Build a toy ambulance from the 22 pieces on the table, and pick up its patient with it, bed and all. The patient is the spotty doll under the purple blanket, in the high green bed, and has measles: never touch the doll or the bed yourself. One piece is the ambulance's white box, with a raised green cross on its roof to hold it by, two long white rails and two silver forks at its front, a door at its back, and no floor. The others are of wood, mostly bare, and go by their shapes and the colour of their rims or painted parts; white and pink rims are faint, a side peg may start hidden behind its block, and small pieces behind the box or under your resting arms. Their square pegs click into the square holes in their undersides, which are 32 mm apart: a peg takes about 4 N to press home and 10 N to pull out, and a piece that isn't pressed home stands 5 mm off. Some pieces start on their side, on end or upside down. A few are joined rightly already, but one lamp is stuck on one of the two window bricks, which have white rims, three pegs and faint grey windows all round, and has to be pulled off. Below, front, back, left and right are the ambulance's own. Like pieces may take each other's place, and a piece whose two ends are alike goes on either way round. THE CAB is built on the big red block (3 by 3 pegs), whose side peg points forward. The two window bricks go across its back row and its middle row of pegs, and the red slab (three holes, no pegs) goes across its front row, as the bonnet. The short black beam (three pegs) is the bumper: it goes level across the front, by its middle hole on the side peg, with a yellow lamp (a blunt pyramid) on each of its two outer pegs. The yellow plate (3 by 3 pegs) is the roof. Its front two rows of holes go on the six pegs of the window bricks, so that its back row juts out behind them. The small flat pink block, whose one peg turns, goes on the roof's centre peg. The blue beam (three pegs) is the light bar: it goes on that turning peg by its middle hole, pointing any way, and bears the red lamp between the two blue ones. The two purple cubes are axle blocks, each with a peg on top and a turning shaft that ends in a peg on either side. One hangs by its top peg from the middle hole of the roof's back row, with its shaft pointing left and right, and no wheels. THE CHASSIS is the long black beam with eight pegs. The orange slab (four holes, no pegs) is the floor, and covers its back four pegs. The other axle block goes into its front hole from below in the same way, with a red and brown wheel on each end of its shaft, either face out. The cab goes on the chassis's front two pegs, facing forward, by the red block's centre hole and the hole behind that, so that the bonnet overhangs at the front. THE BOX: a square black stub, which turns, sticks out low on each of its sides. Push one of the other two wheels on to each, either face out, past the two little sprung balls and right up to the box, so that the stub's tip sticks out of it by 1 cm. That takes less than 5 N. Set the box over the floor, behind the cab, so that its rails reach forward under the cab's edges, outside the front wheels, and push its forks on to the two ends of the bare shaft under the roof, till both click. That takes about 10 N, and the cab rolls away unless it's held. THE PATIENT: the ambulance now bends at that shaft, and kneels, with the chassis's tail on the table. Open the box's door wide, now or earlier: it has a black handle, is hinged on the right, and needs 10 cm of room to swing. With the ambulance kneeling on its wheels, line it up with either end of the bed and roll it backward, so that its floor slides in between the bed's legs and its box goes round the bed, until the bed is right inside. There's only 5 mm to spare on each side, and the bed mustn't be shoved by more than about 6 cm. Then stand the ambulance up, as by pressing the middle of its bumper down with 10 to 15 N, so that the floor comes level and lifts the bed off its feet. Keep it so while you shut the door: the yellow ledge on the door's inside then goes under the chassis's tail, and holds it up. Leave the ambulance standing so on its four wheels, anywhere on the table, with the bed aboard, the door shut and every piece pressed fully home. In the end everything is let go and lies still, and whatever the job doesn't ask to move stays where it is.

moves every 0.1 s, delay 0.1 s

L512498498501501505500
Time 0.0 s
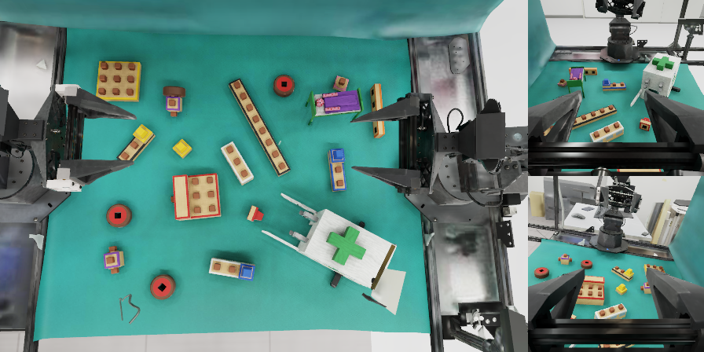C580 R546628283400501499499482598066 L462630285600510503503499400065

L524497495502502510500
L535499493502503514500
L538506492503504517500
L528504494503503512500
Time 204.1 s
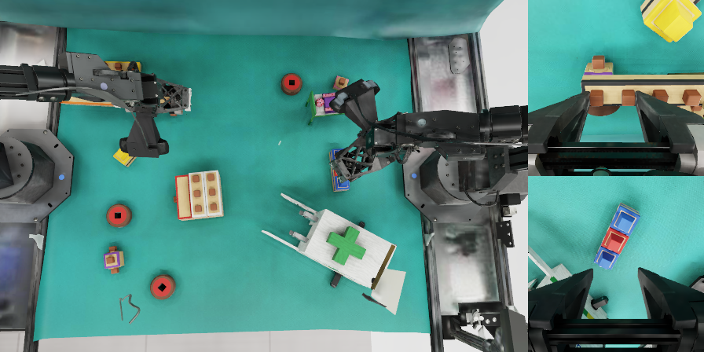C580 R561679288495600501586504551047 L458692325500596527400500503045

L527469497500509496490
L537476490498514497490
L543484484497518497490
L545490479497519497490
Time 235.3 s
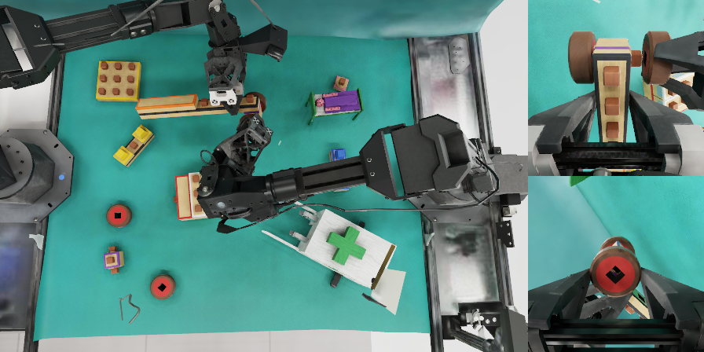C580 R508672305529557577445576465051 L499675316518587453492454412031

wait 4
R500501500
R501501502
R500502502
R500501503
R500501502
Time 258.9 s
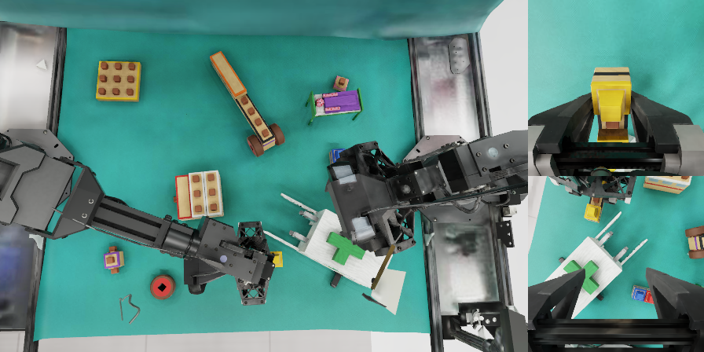C580 R540639259459590487470500595065 L508695237500600500494500600030

L507502486499504497490
L506499486499504497490
L507495488499503497490
L505495491499502497490
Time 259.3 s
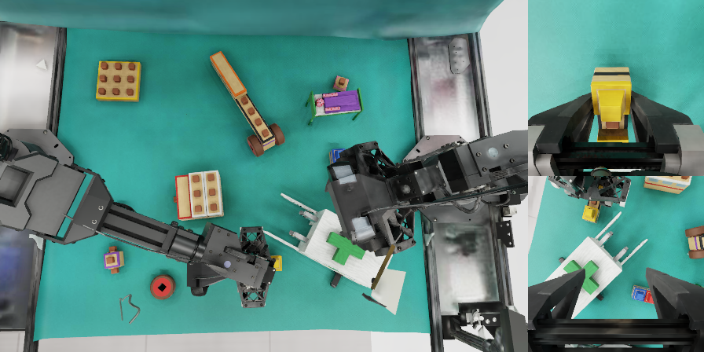C580 R540639259459590487470500595065 L509700235499600500497500600030

L504494494499502497490
L503495497
L501497498500501499490
L500498498
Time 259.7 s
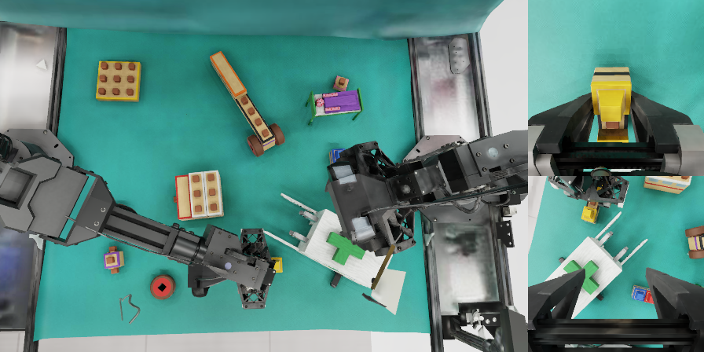C580 R540639259459590487470500595065 L509702235499600500497500600030

L501495497
L503492497
L503491497
L503491496
L503491497
L503491497
L503491497
L503492497
L503493497
L503493498
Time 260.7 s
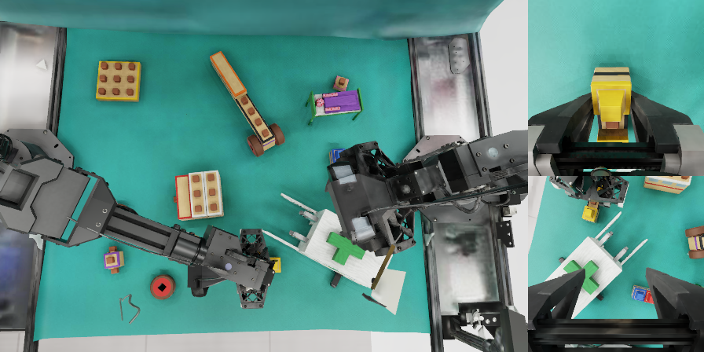C580 R540639259459590487470500595065 L508703235498600500498500600030

L503494499
L502496499
L501498500
L501498500
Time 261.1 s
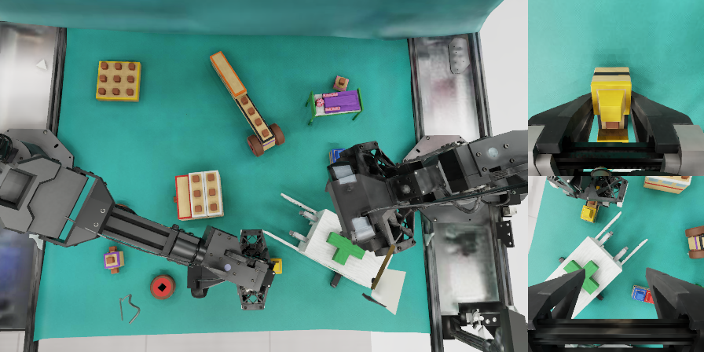C580 R540639259460591487470500595065 L509701234500600500498500600030

hold
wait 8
L499505500
L499510500500501501490
L499511500
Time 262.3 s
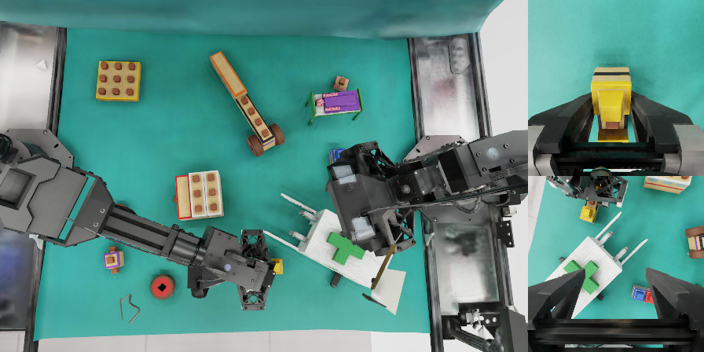C580 R540639259460591487470500595065 L509701234501600499498501600031

L498513500
L498513501
L497513501
L496514502501500502518
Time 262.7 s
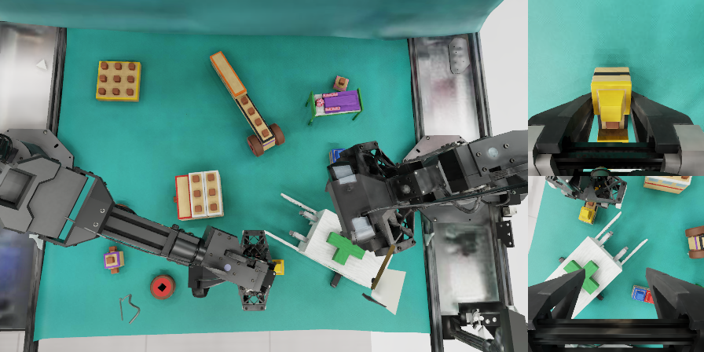C580 R540639259460591487470500595065 L510701234502600499499501600031

L496514502501500503518
L495514501501500503515
L495514502501500503500
L495513501
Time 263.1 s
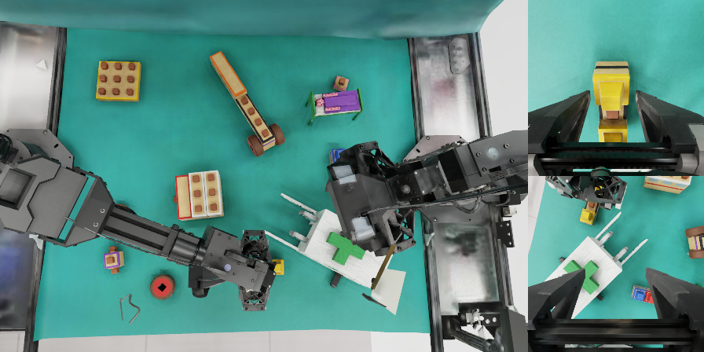C580 R540639259460591487470500595065 L510701234502600499499501600047

L496511501
L496508501
L498504501
L499502500
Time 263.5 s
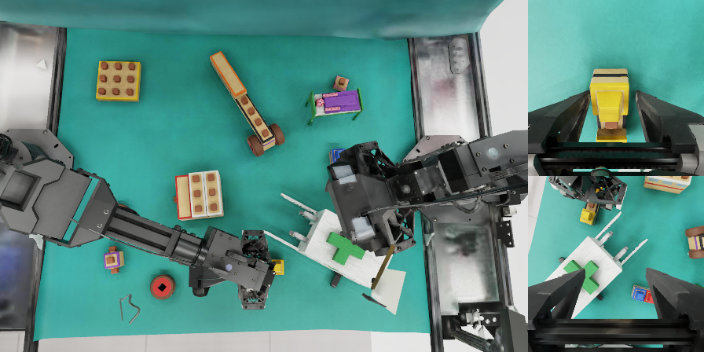C580 R540639259460591487470500595065 L509704234500600500499500600047

L503488499499500498500
L508474497498500496500
L507465498498499496500
L508456498498499495500
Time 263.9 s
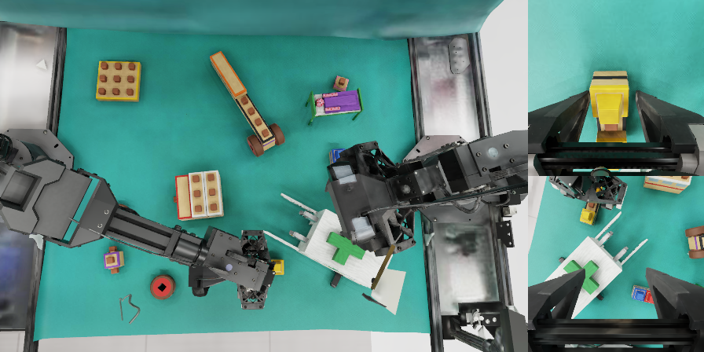C580 R540639259460591487470500595065 L509702234499600499499501600047

L507453502498499495500
L505452505499498496500
L500456517499496497500
L495460528499494497500
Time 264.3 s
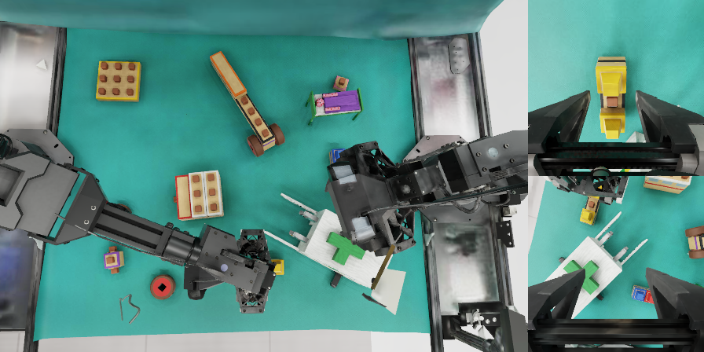C580 R540639259460591487470500595065 L509693234500600499499501600047

L495469530499493498500
L493472532499492498507
L490473533500492498507
L489470534500491497500
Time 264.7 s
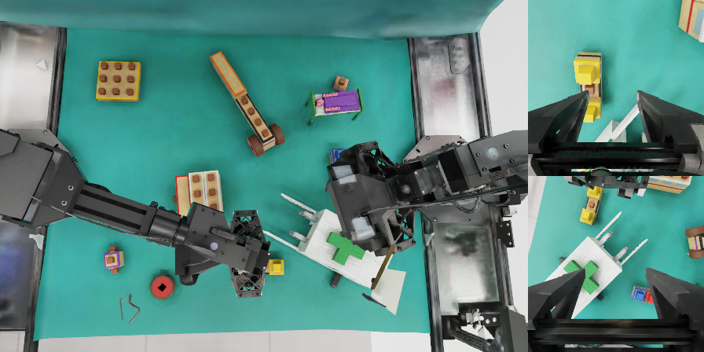C580 R540639259460591487470500595065 L505684244501600499492501600053

L487470536499491497500
L486472538499491497500
L484473538500490497500
L481476536500490497500
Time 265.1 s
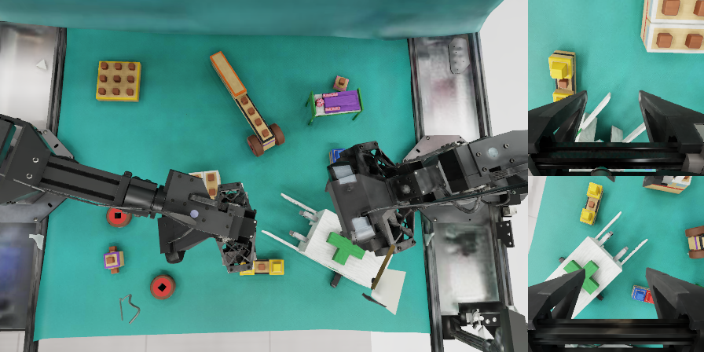C580 R540639259460591487470500595065 L500676256502600499483502599053

L479477535500490497500
L478479535500490498500
L478482537500489498500
L478485539500488498500
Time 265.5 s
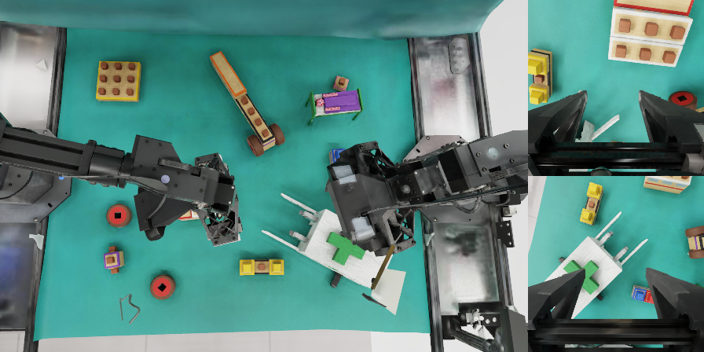C580 R540639259460591487470500595065 L492670267504600499473502596053

L479487539500488498500
L480490540500487498500
L481491541500486498500
L482493541500486497500
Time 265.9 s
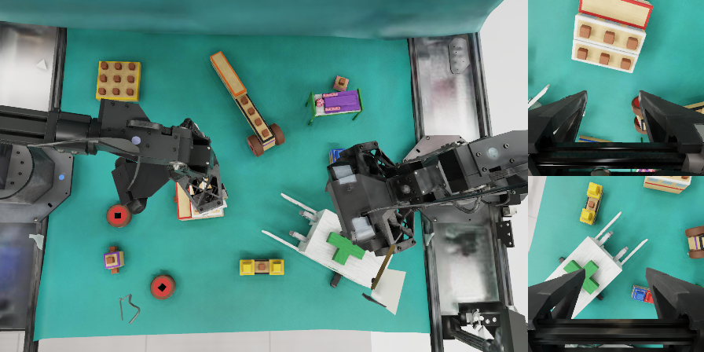C580 R540639259460591487470500595065 L485667280506600499460503592053

L481494540500486497500
L479496540500485498500
L477497539500485499500
L476497538500484498500
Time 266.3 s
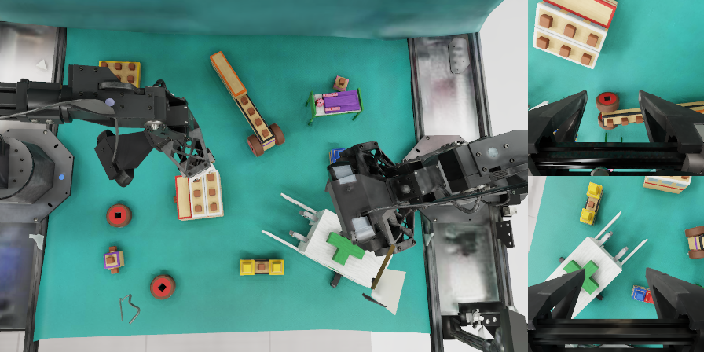C580 R540639259460591487470500595065 L478665294508600500447504584053

L475498536500484498500
L474499535501484498500
L471500533501484498500
L469500532501484498500
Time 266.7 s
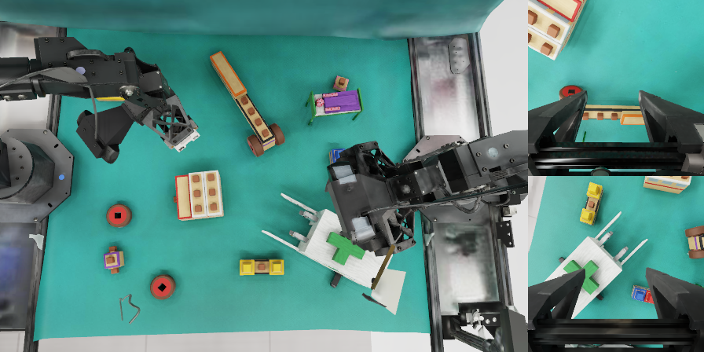C580 R540639259460591487470500595065 L469665305510599503433505574053

L468502531500484499500
L467503529500484499500
L466504528500483499500
L466504525500483499500
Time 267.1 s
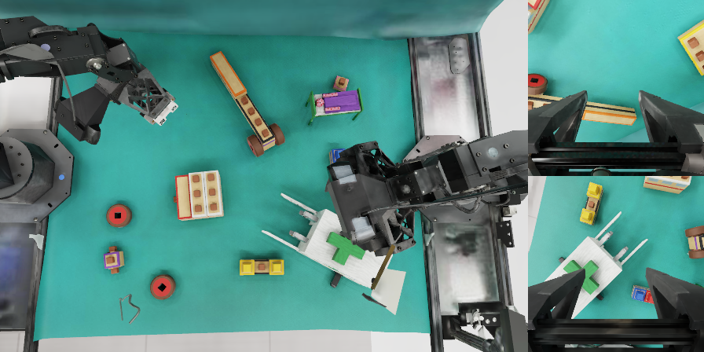C580 R540639259460591487470500595065 L457665315512599505421506561053

L465505523500483499500
L463507521500483499500
L465507518500484499500
L466510519500483500500
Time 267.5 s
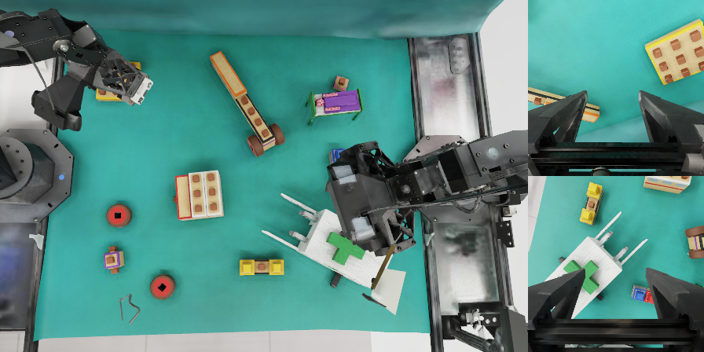C580 R540639259460591487470500595065 L445666322513599508411508545053

L467514520499482501500
L472513518499484501500
L478516523497484503500
L482519528496484504500
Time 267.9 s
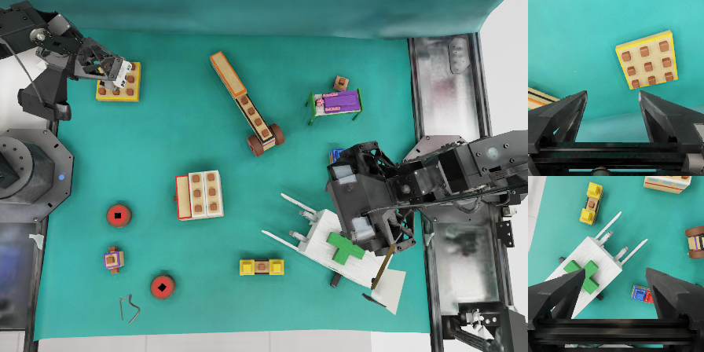C580 R540639259460591487470500595065 L436669328511599510405508531053

L486519527496486504500
L485522527496486504500
L486524526496486504500
L485524526495486504500
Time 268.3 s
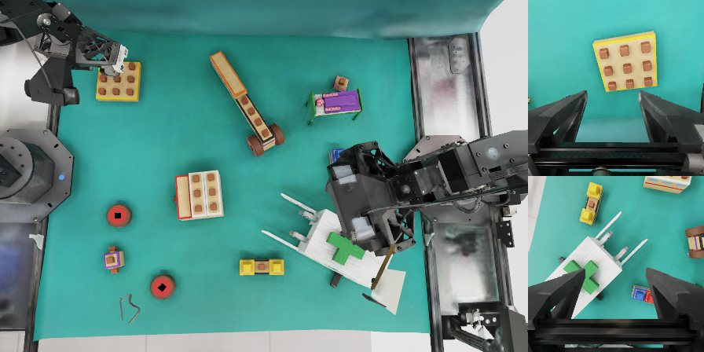C580 R540639259460591487470500595065 L430677336505600506401504513053

L488522519496489503500
L491521512497493503500
L493520507497495502500
L493518505497496502500
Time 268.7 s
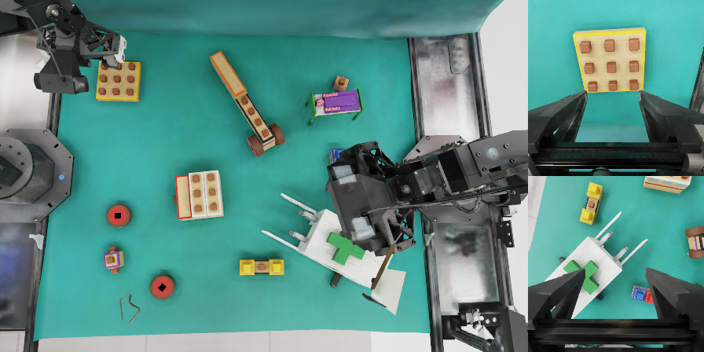C580 R540639259460591487470500595065 L427682341502600503400502505053

L493516503497496502500
L494514501498496502500
L493514500497497502500
L494512500498497502500
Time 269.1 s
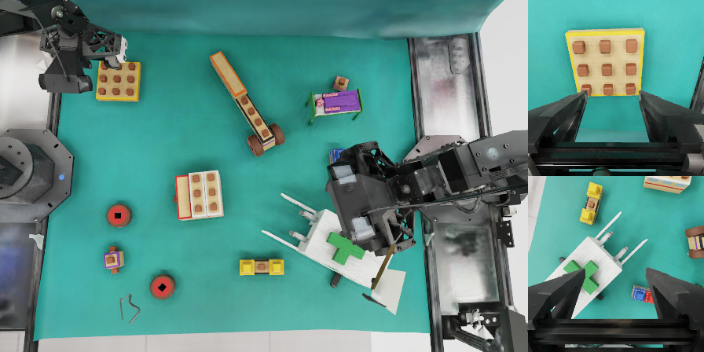C580 R540639259460591487470500595065 L426687342501600502400501502053

L495512501498497502500
L496513499498498501500
L496512500
L496508500
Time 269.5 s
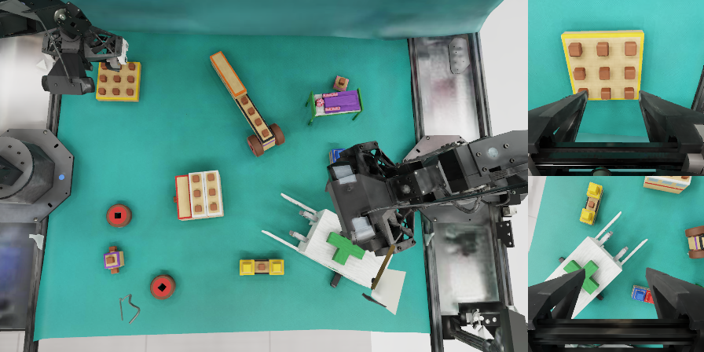C580 R540639259460591487470500595065 L425689342501600502400501501053

L496507499498498501500
L496506499
L497505499
L497505500
L498503500
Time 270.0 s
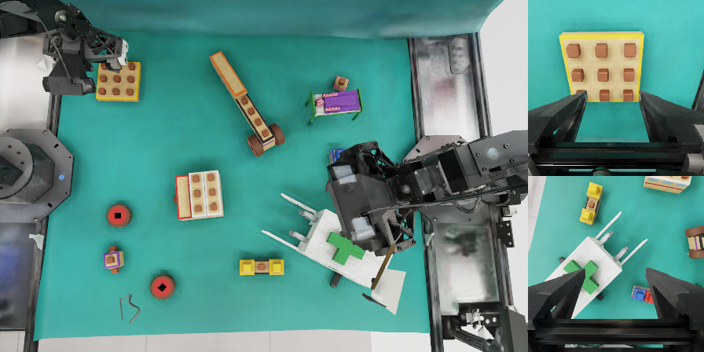C580 R540639259460591487470500595065 L425690342501600501400501500053

L499502500
hold
hold
hold
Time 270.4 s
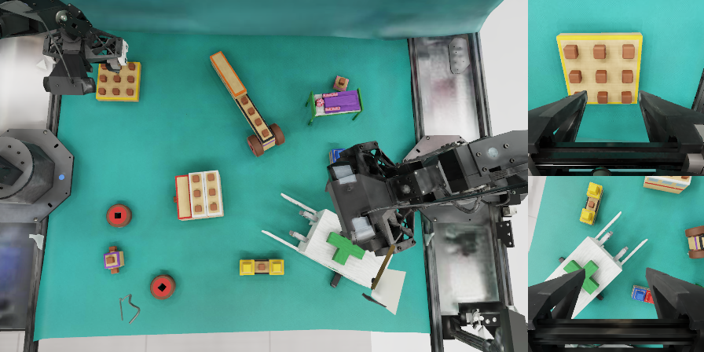C580 R540639259460591487470500595065 L424691342500600500400500500053

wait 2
L499509500
L498518499
L498521500
L499519500
L499515501
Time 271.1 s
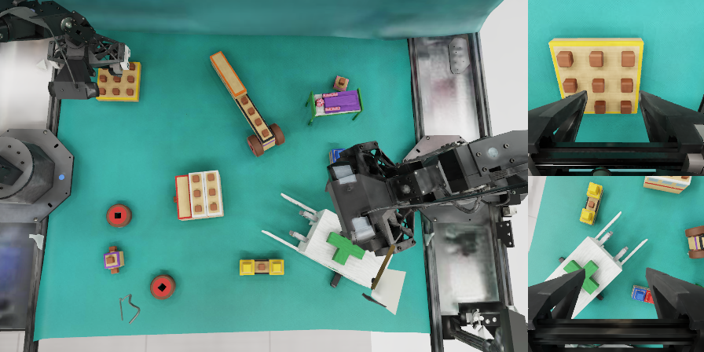C580 R540639259460591487470500595065 L424697342500600500400500499053

L500512500
L500510499
L501507499
L500504500
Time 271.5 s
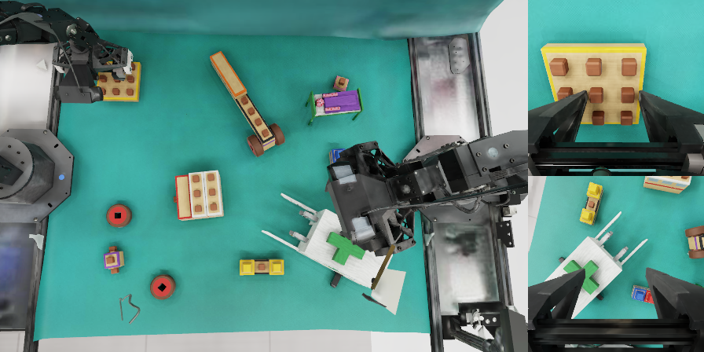C580 R540639259460591487470500595065 L424701342500600500400500499053

hold
hold
hold
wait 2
L499501499499500500460
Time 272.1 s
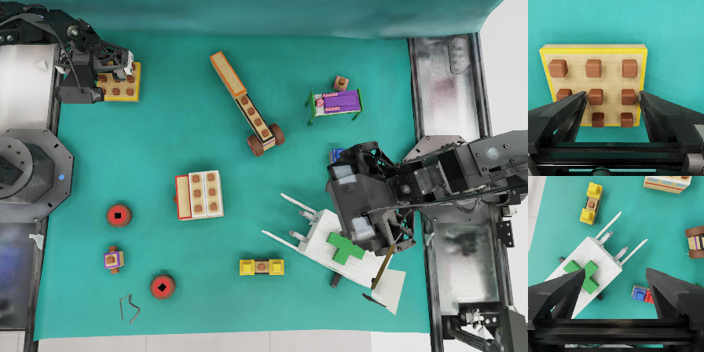C580 R540639259460591487470500595065 L424701342500600500400500499053

L500500500499500500460
L500498500499500500460
L500497500500500500460
L500497501500500500460
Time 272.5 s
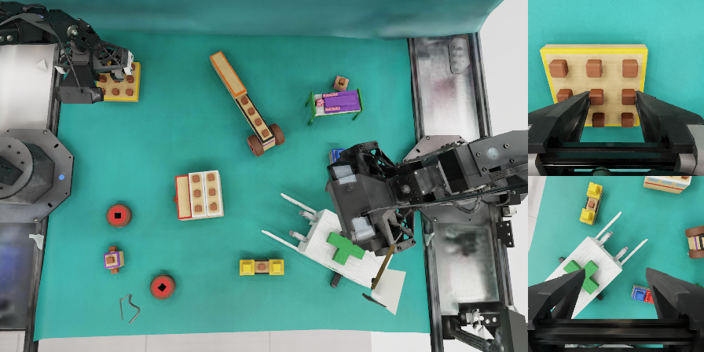C580 R540639259460591487470500595065 L424701342500600499400500499045

L503484502501500499490
L507471503503500498490
L509467492504500497490
L510469479504500497490
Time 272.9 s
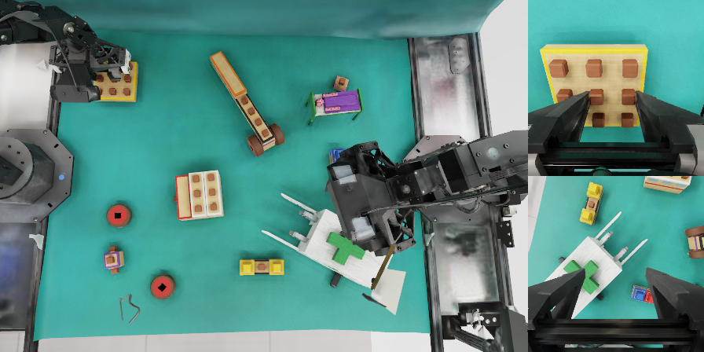C580 R540639259460591487470500595065 L424697340500600499400500498045

L508479479
L508484474502501498490
L506486468502500498490
L507485464503500497490
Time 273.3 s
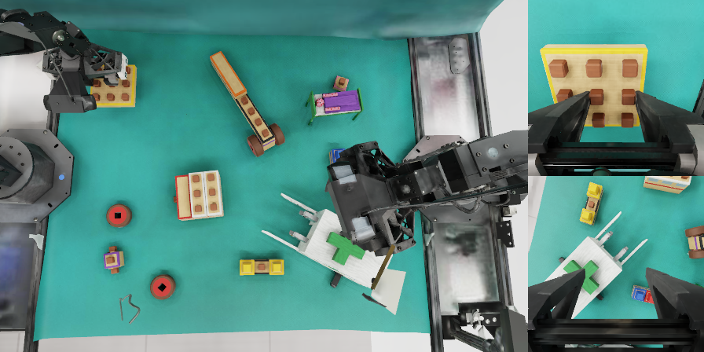C580 R540639259460591487470500595065 L426690331502600502400502497045

L506487462502500497490
L505489461502500496490
L504491461502500496490
L508492460501499497490
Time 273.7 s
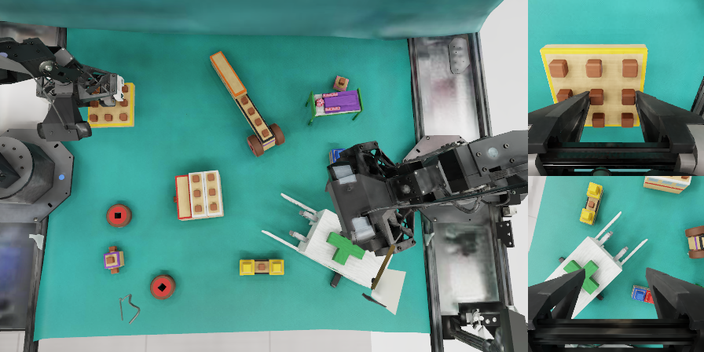C580 R540639259460591487470500595065 L427686319506600504400506496045

L512494460
L512496463499500499490
L516494465
L518493465498500499490
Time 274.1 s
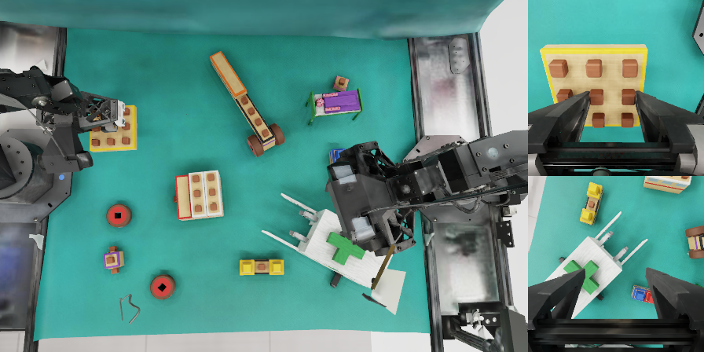C580 R540639259460591487470500595065 L430685304507600503401508493045

L519492467498500499490
L518491466
L516491464499499499490
L515492465
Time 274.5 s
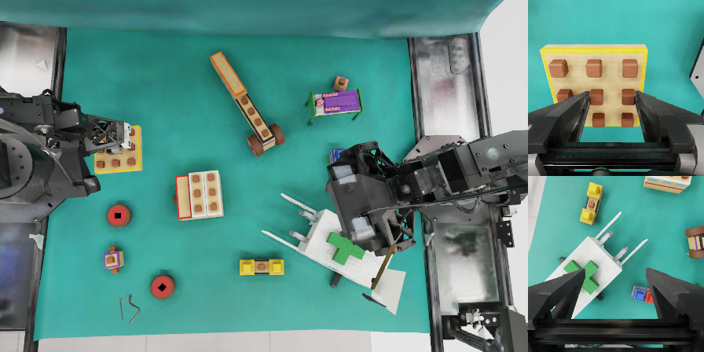C580 R540639259460591487470500595065 L434684291506600501401506490045

L511492463498500499490
L509491461
L507492462498500499490
L503492462499500500490
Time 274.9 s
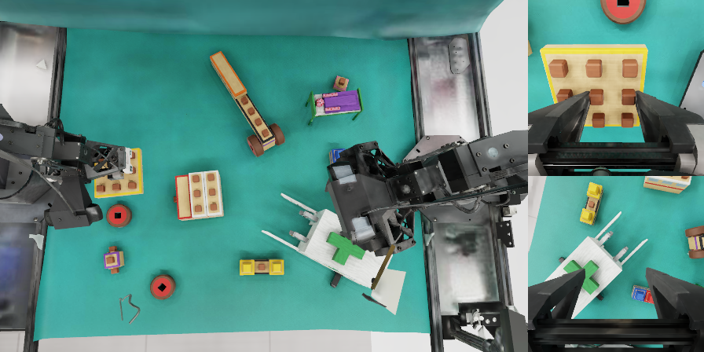C580 R540639259460591487470500595065 L434683279505600499401505489045

L500491460499499500490
L500491462
L498491462499500499490
L495491461
